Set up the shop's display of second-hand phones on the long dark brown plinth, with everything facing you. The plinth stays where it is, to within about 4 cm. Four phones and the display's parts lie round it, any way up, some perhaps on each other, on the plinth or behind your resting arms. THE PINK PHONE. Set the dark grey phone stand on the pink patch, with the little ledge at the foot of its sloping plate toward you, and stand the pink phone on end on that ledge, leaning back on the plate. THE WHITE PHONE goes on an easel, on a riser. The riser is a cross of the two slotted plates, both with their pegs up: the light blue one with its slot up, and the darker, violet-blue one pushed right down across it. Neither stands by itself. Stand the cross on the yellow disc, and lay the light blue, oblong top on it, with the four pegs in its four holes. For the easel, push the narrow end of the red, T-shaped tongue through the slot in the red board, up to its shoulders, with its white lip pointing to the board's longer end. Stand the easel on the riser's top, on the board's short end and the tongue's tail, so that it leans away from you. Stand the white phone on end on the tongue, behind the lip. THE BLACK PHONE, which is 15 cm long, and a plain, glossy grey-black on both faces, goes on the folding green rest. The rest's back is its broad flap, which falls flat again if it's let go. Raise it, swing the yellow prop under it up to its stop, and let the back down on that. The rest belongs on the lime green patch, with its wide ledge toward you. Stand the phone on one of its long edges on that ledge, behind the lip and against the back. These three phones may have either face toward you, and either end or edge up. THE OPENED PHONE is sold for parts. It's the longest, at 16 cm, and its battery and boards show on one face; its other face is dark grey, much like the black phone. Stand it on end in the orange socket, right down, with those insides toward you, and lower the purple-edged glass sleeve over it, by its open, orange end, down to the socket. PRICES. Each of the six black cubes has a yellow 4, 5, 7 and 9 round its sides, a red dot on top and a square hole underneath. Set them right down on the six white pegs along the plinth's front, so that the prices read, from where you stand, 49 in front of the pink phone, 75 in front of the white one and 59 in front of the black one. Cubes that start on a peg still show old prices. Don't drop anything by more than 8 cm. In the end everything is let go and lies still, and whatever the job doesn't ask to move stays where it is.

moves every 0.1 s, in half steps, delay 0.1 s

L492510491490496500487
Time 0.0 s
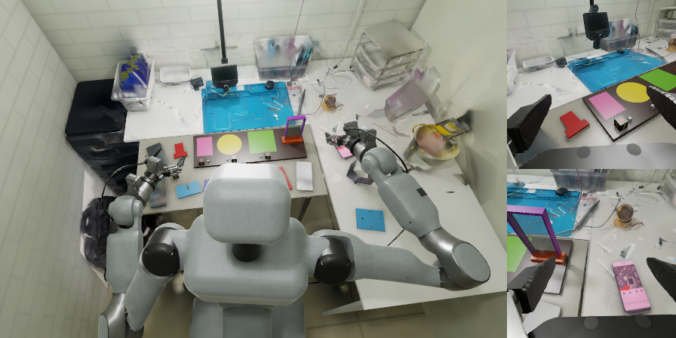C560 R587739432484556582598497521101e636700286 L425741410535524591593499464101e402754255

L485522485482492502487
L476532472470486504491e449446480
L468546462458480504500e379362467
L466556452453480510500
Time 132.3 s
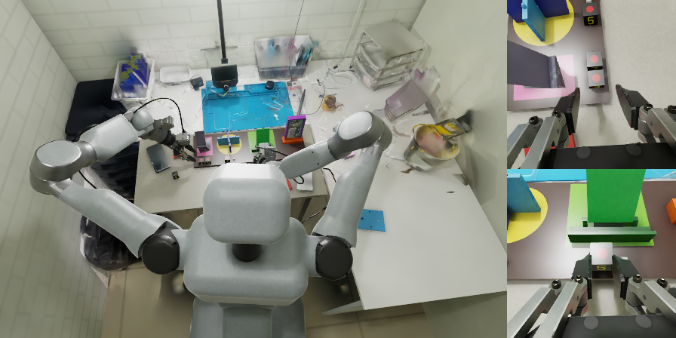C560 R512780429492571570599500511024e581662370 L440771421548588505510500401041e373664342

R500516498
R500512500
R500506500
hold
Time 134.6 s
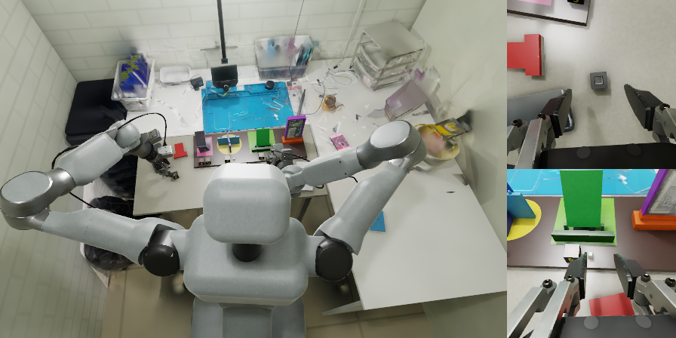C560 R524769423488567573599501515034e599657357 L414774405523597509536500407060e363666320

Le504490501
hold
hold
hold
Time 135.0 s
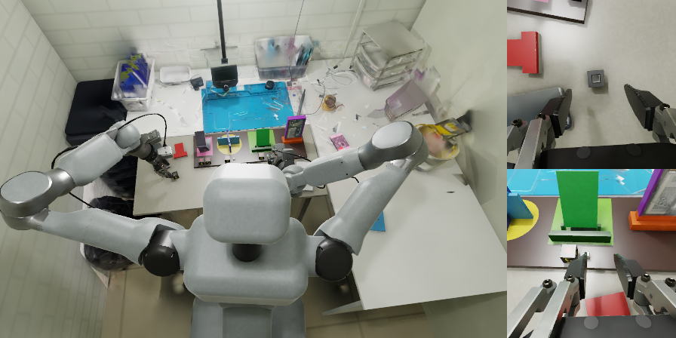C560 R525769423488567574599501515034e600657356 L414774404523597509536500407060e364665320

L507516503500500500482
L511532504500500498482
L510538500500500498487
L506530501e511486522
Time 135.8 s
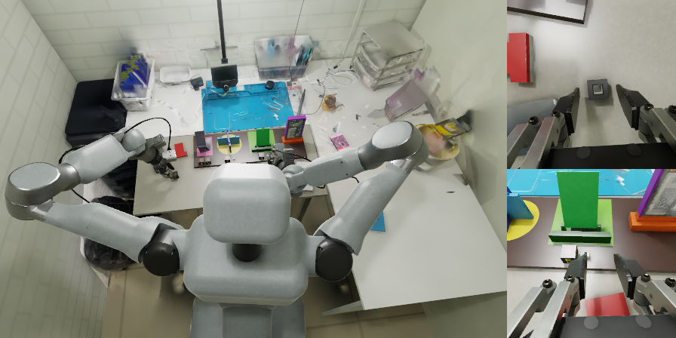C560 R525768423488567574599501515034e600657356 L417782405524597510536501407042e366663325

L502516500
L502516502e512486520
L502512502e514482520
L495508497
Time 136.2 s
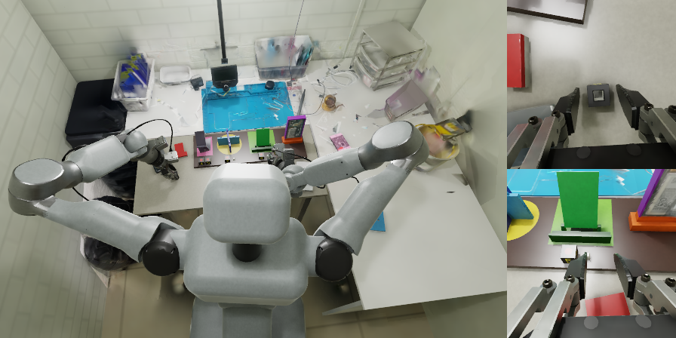C560 R525768423488567574599501515034e600657356 L418784406524596510536501407042e367662328

L497504496
hold
hold
hold
R500500500500500500516 L498500500500500500460
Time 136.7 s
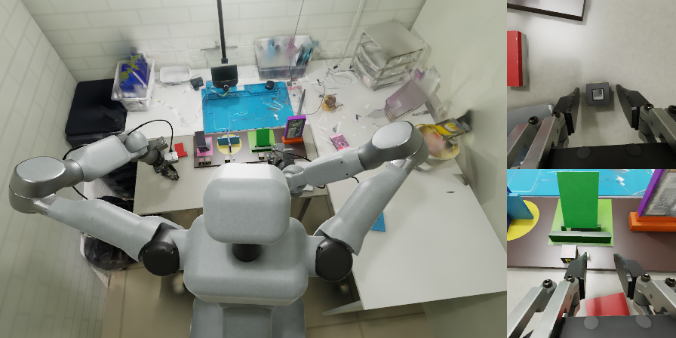C560 R525768423488567574599501515034e600657356 L418785405524597510536501407042e368661329

R500500500500500500516 L498500500500500500460
R500500500500500500510 L500500500500500500470
L500500500500500500477
L500500500500500500477
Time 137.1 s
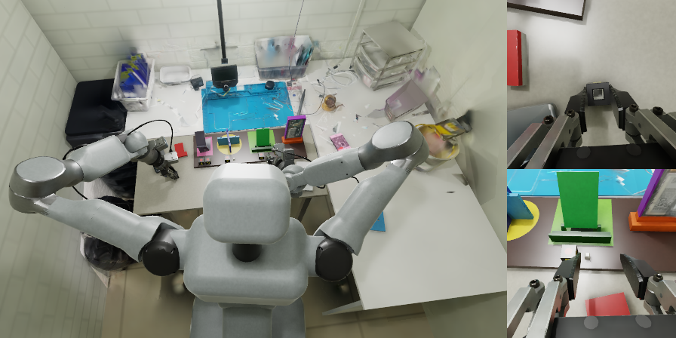C560 R525768423488567574599501515049e600657355 L417785405524597510536501407024e368661328

L500500500500500500477
hold
R493494497496496511500 L500480500
R487490495494494520500 L500460500
R484482493490492533500 L522436498504502489490
R475476487486488542500 L540424494506504480490e483500446
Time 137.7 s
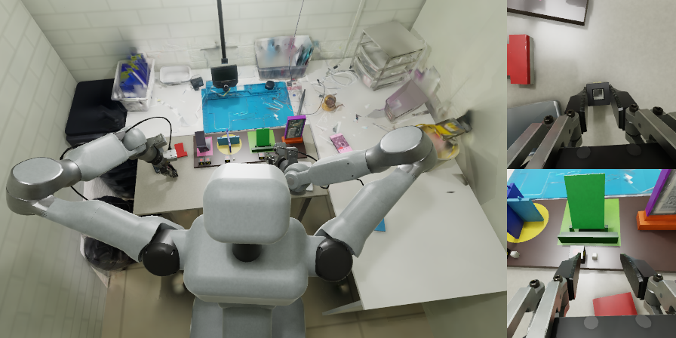C560 R522767422477567570597513519049e607658350 L418779405525596510536500407024e367661325

R480472492483488546500 L568424492513506465490e470532435
R474470495484486550500 L589430494519508451490
R479468498486488550500 L596440493518506447490
R476472495484488550500 L598440498518506449490
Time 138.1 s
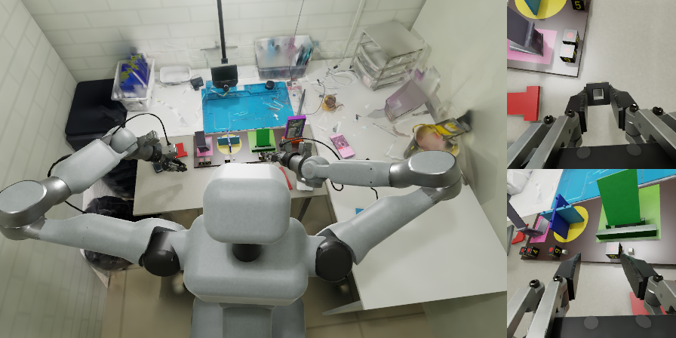C560 R514761418446561557583548527049e621666336 L432765404551584518532500405024e361669313

R477474497481488549500 L600442502520506449490
R477474497481488549500 L599446504520504449490e489578478
R477474497484488550500 L597450507520502449490e500516508
R476478495483486548500 L595452507521504451490
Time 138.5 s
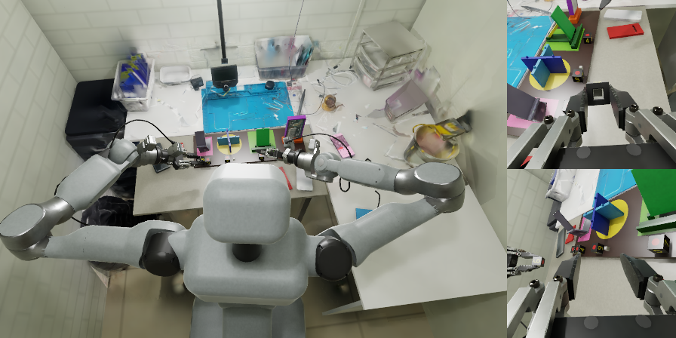C560 R507754415420542543556579527049e625674332 L453752406579555527530504405024e358684308

R477480497481486549500 L595464505519504453490
R475478497481486549500 L596472509519502455490
R476482495483486548500 L592480510518502458490
R474482493483486548500 L590482512516502458490
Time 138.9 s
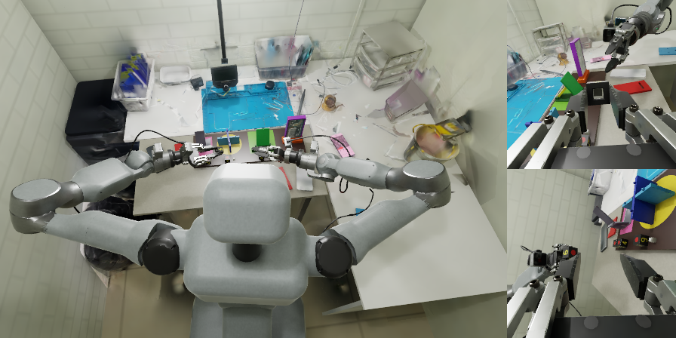C560 R501746413405513528519596520049e623682340 L473740410593518533531511406024e362677323

R474486493481486547500 L568494513512502469490e518564570
R474484495483488544500e466568546 L549500510508502478490e496598521
R479490498488492533500e472556534 L519494514505498487490
R485494499491494524500 L506498507
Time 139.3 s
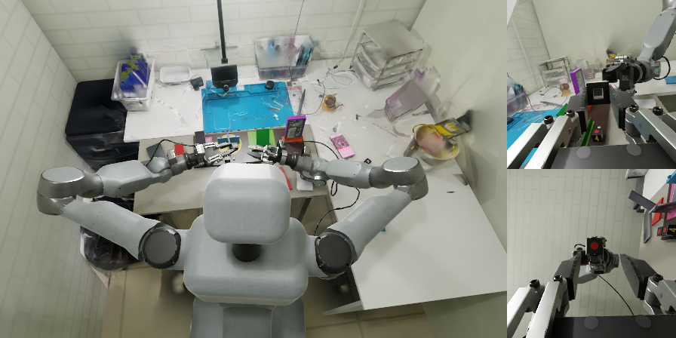C560 R496741410403483518484598508049e617693349 L486738412595496532532513406024e365686337

R492498502494496511500
R498502502 Le493512487
Le493512487
hold
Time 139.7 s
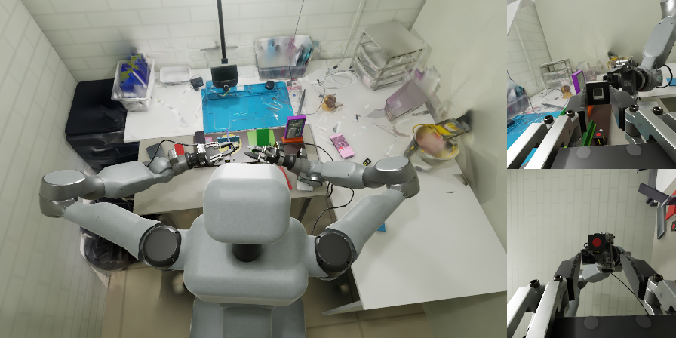C560 R494741410404476516477597505049e614697352 L486737413594494532533513406024e365689336

hold
hold
hold
hold
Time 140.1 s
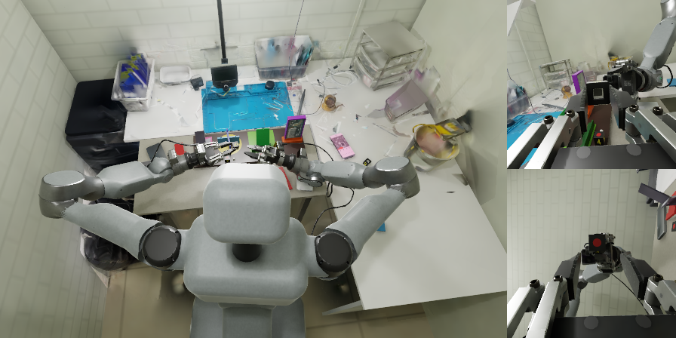C560 R494741410404476516477597505049e614697352 L486737413594494532533513406024e365690336

hold
hold
hold
R482496504499500504491
R467490507499500506491
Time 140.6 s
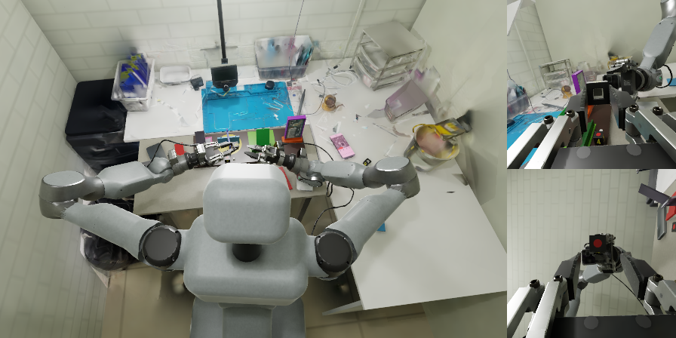C560 R494740411404476517476597504048e614698353 L486738413595494532533513406024e365690336

R462490504501498506493
R475492505
R480494504
R482494504
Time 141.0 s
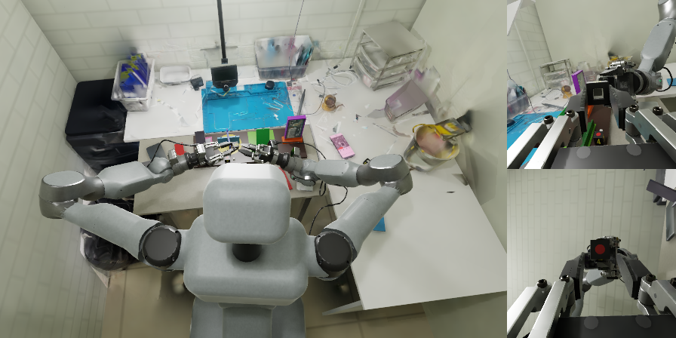C560 R488739411405473516473596504040e611699356 L486738413595494532533513406024e365690336

R482494502
R484494501
R484494501
R484494501
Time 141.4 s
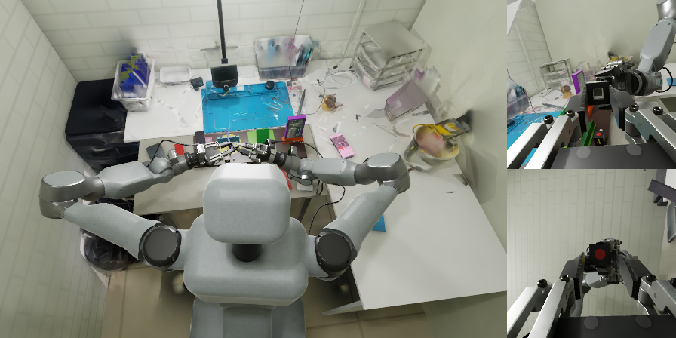C560 R485738412405473516473596504040e609699357 L486738413595494532533513406024e365690336

R486494501
R492496500
R496496499
R498498500
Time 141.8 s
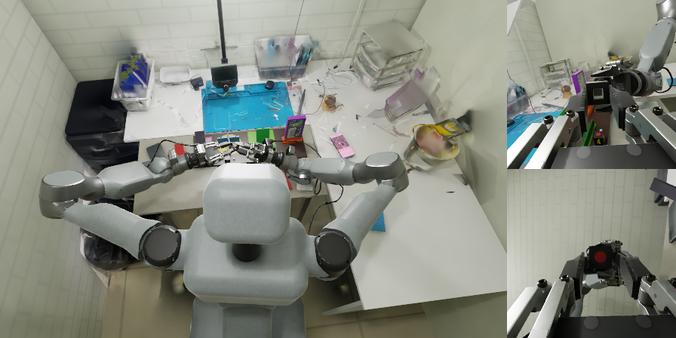C560 R483737412405473516473596504040e608699358 L486738413595494532533513406024e365690336

hold
hold
R498496500498500502500
R498496500497500505500
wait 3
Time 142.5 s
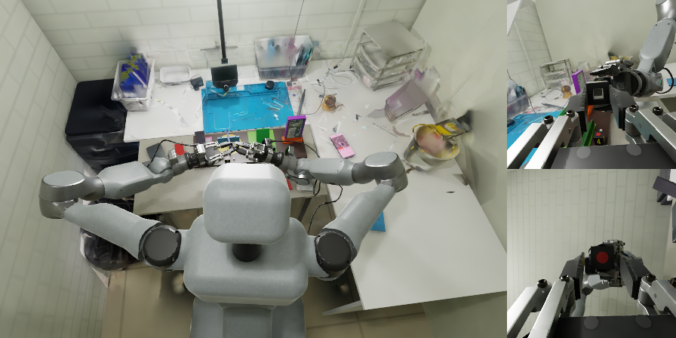C560 R483737412406471516471596503040e608700358 L486738413595494532533513406024e365690336

hold
R500502500498500500460
R500500500500500500460
R500500500500500500473
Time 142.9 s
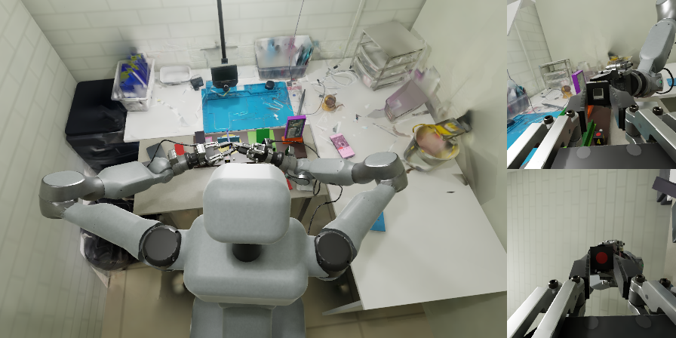C560 R483737412406471517471596503026e608700358 L486738413595494532533513406024e365690336

R500500500500500500476
R500500500500500500476
R500500500500500500476
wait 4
L498500500498500500514
L498500500498500500514
L500500500500500500512
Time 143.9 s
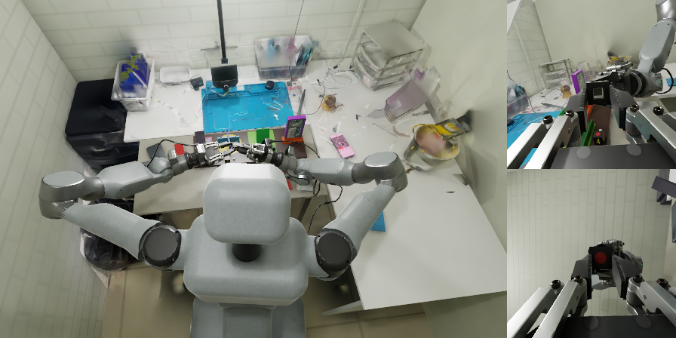C560 R483737412406471517471596502024e608700358 L486738413595495532533512406029e365690336

hold
hold
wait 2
R507500503509496494490
R513502505518492488490
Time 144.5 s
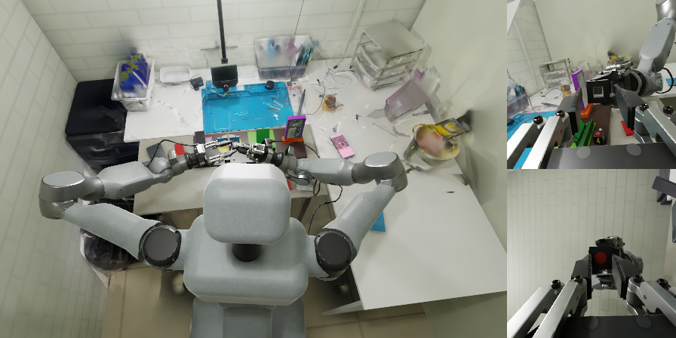C560 R483737412405472515472596503024e608699358 L486738413595495532533512406036e365690335

R526500515529486480490
R532504518538482474490 Le493518485
R538508527545480470490 L480500494e487520468
R538516525545480468490e476452521 L460502486
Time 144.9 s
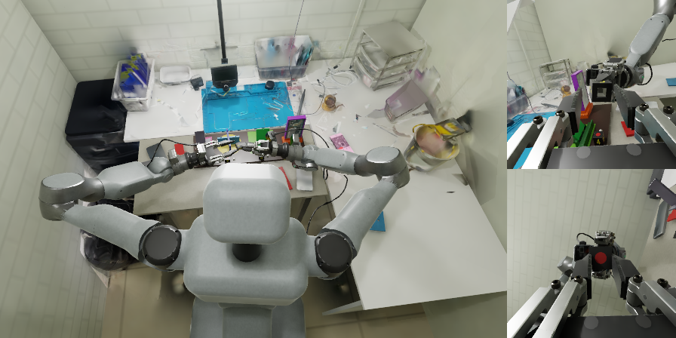C560 R487739413401485498485596523024e607694360 L485737412595495532532513406037e364691334

R539516529545480468490 L452504485
R538522527547478468490 L452504485
R539524529547480470490 L470504492
R538526527547480470490 L490502500
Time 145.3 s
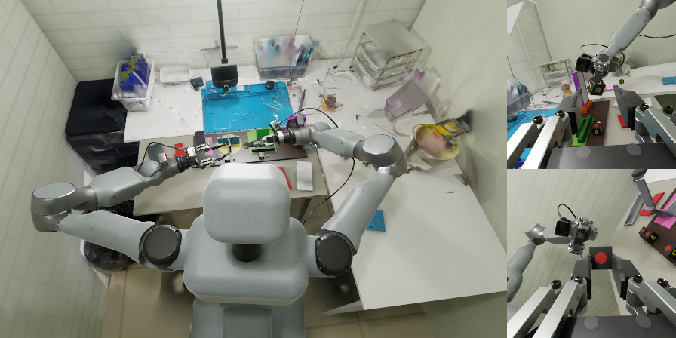C560 R495744416403512481500585552024e601685364 L477738409595494532532512406037e361692327

R538528525545480468490
R536528525545478468490
R537532523545478468490
R537534523545478470490e488468500
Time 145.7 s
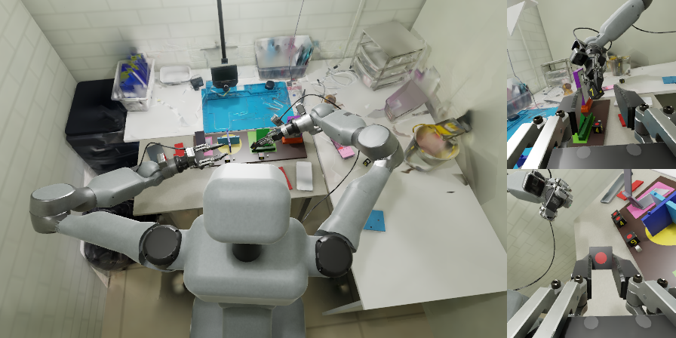C560 R502751420413541474507563578024e596677366 L476738409595494532533513406037e361692326

R537538521545478470490e491470498
R531536522545478470490
R532542516545476468490
R533546514543476469490
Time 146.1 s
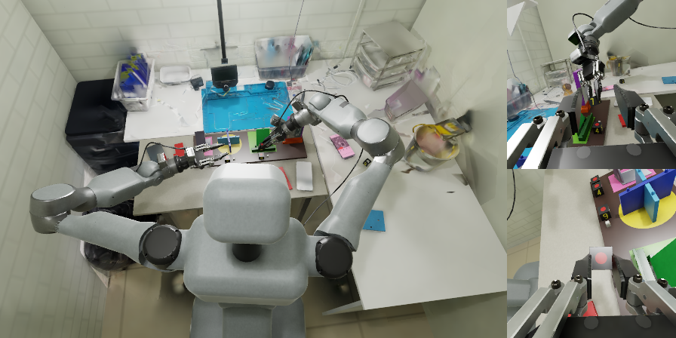C560 R511761425430568480503531595024e593670366 L476738409595494532533513406037e361692326

R533552512541476471490
R531554510539478472490
R518554500525486481490
R505552495511492492490
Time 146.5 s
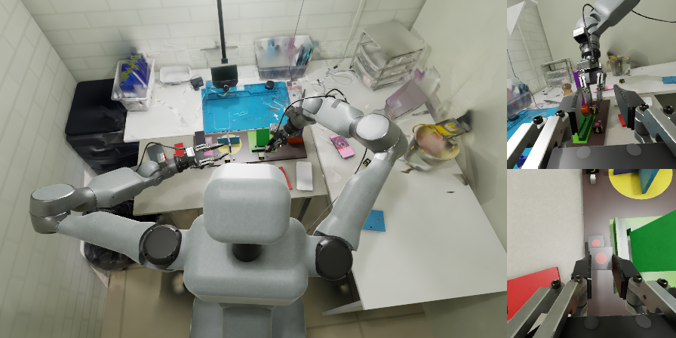C560 R518772429448585494492503600024e591663365 L476738409595495532533512406037e361692326

R503534495
R501514494
hold
hold
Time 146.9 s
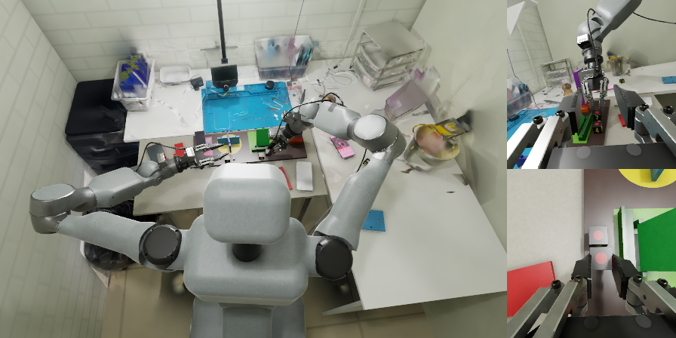C560 R518777429450587495490500600024e590664366 L476738409595495532533513406037e361692326

R500508498
R500516498500498500490
R499514496
R502512500
R502514502
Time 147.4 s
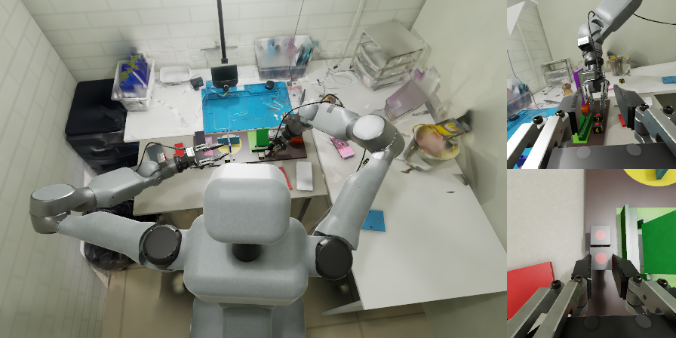C560 R518779428450587495489500599024e590665366 L476738409595495532533513406037e361692326

R502512500
R502512500
R500514502
R500512502
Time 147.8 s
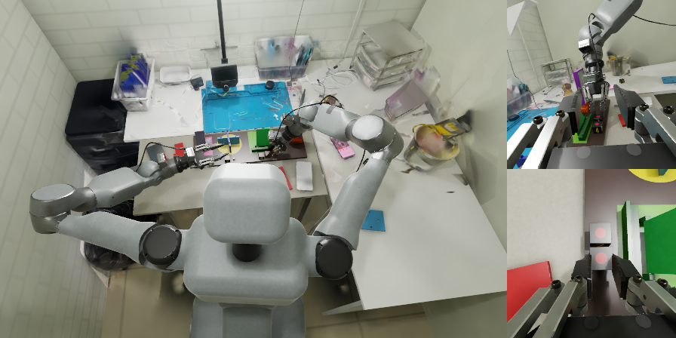C560 R518781428450587495489500599024e590666367 L476738409595495532533513406037e361692326

R502506502
hold
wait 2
R502502500500500500514
R500502500500500500512
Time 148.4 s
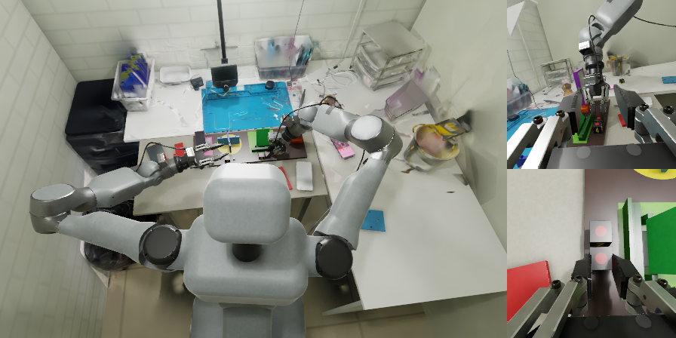C560 R518782428450587495489500599024e590666367 L476738409595495532533513406037e361692326

R500502500500500500510
hold
hold
hold
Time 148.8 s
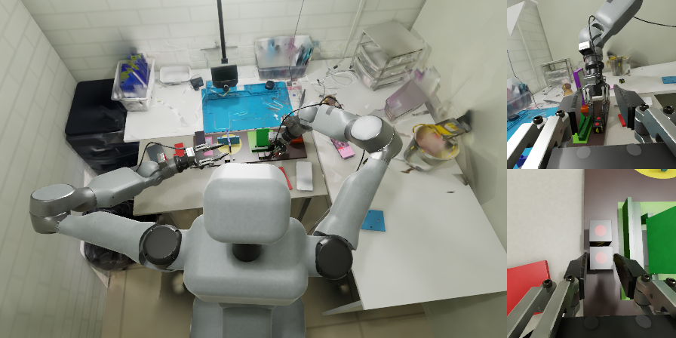C560 R518782429450587495489500599034e590666367 L476738409595495532533513406037e361692326

hold
R511482502
R521462502
R546444505502498498500
R566440501505496493500
R598464498510490480500
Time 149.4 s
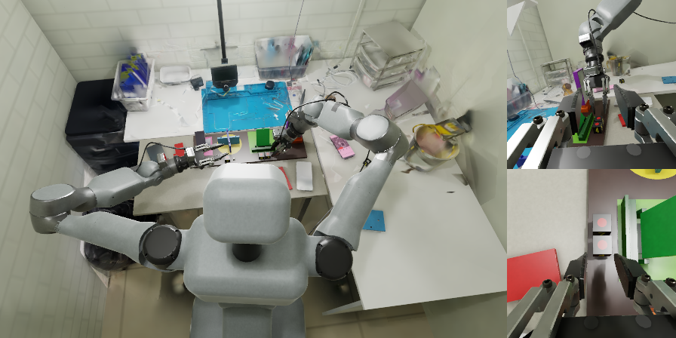C560 R525775428452587494487500599034e592662364 L476738409595495532533513406037e361692326

R618488488514484469500
R625498483514484467500
R627498480514484467500
R627500482514482467500
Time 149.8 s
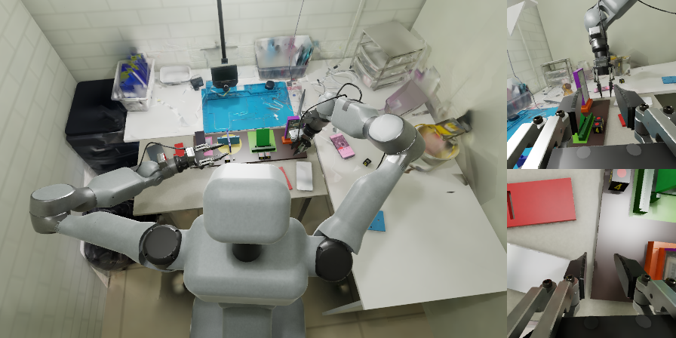C560 R550773427473596499476494597034e596653356 L476738409595495532533513406037e361692326

R623500481514482467500
R625500481514484467500
R624498479512484467500
R624500479512484467500
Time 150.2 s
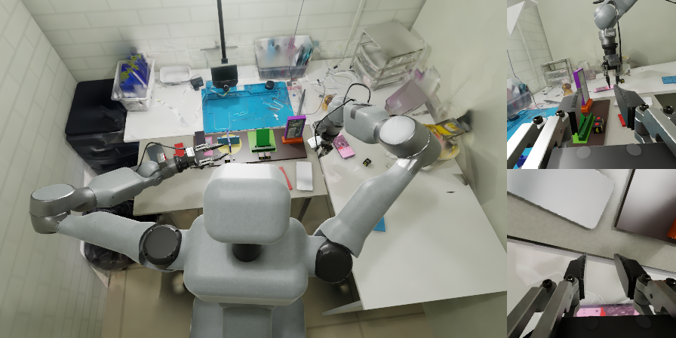C560 R577774424498600508461492592034e599646349 L476738409595495532533513406037e361692326

R625500481514482467500
R624502479514484467500
R624502477514484467500
R620502478512484469500
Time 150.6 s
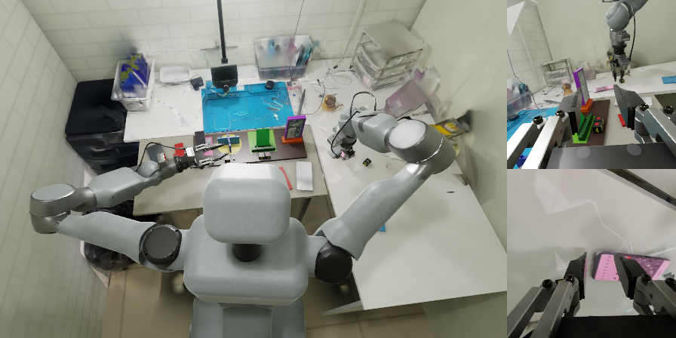C560 R605774421522596520447494585034e601641342 L476738409595495532533513406037e361692326

R616504476512486469500
R590502482509490476500
R562504481505492485500
R531500494505496493500
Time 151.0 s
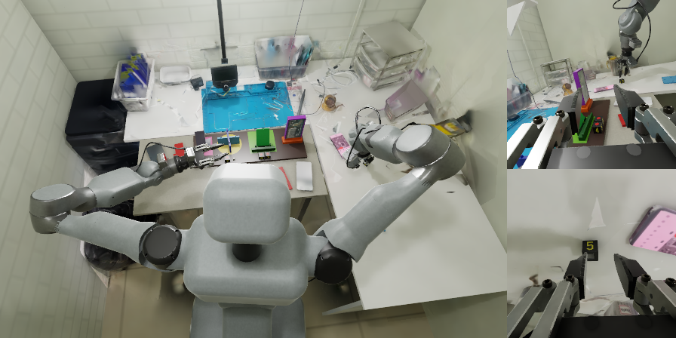C560 R626775418538588530438500579034e603640338 L476738409595495532533513406037e361692326

R509500494
R498496502
R500496502
hold
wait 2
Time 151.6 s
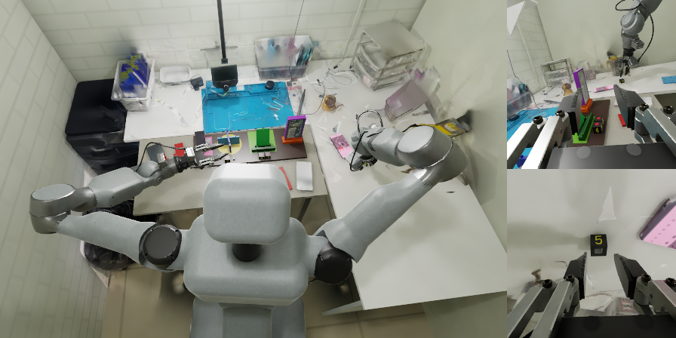C560 R629775417539587531437500578034e604640337 L476738409595495532533513406037e361692326

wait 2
R507518507500500500507
R515532511500498500507
R517536511498498500505
R512528510
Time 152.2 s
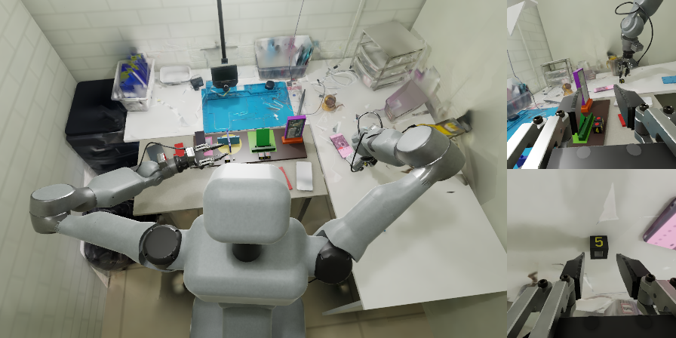C560 R630779419539587532437500578040e605642339 L476738409595495532533513406037e361692326

R508522511
R506518507
R505516505
R505516505
